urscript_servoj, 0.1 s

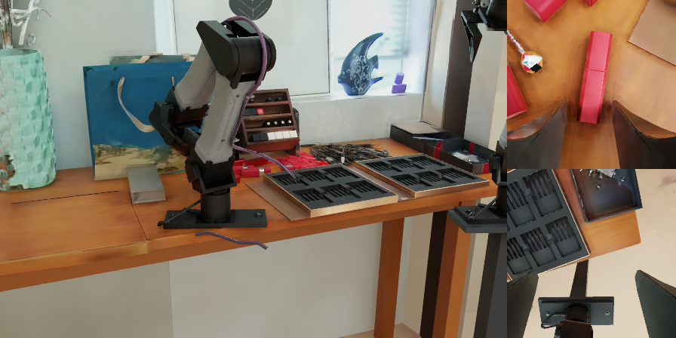R joints -12 85 110 -87 -6 -9, 273 -354 304, 48 0 -87, -2 -100 -1, 87. L joints 34 62 18 -27 51 66, 199 312 19, 61 -52 -60, -65 -76 0, 39. Camera -1015 268 444, 95 -3 -31, -4 -100 0
servoj([-0.2052, 1.4759, 1.9223, -1.5175, -0.0968, -0.1592]) # right
rq_move(0) # right
servoj([0.6019, 1.0785, 0.3111, -0.4797, 0.8879, 1.1587]) # left
rq_move(140) # left

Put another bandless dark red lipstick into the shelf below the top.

servoj([0.6075, 1.0866, 0.3015, -0.4753, 0.9210, 1.1630]) # left
rq_move(143) # left
